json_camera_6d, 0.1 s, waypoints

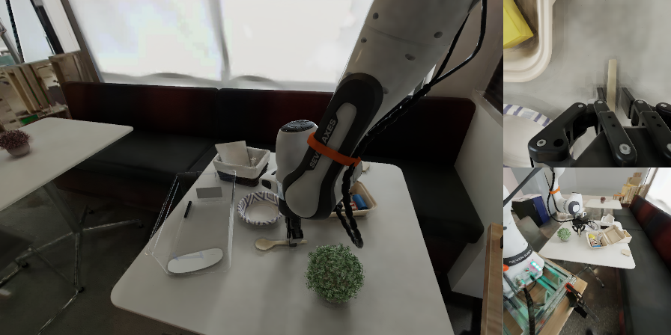R 112 199 701, 6 83 56, 6 55 -83, 26. Camera 580, -6 -83 -56
{"arm": {"position": [0.112, 0.199, 0.701], "rotation": [0.997, -0.082, 0.015, 0.058, 0.555, -0.830], "gripper": 0.026}}

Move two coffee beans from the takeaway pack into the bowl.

{"arm": {"position": [0.120, 0.146, 0.677], "rotation": [0.997, -0.081, 0.010, 0.053, 0.554, -0.831], "gripper": 0.026}}
